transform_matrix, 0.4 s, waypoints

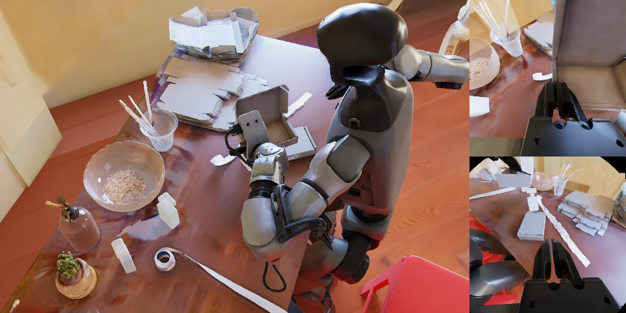R 123 -225 104, 60 69 -40, 76 -65 0, 4. L 233 60 148, 62 -49 -61, -61 -79 1, 5. Camera -60 646 1005, 28 -51 -81, -88 -48 0
right matrix: 0.266 0.758 0.596 0.123 0.302 -0.653 0.695 -0.225 0.915 -0.005 -0.403 0.104; gripper: 0.004
left matrix: 0.489 -0.611 0.622 0.233 -0.365 -0.791 -0.491 0.060 0.792 0.013 -0.610 0.148; gripper: 0.005

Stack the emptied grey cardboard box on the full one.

right matrix: 0.265 0.758 0.596 0.123 0.302 -0.653 0.695 -0.225 0.915 -0.004 -0.402 0.104; gripper: 0.003
left matrix: 0.466 -0.664 0.585 0.198 -0.407 -0.748 -0.525 -0.042 0.785 0.007 -0.619 0.142; gripper: 0.003
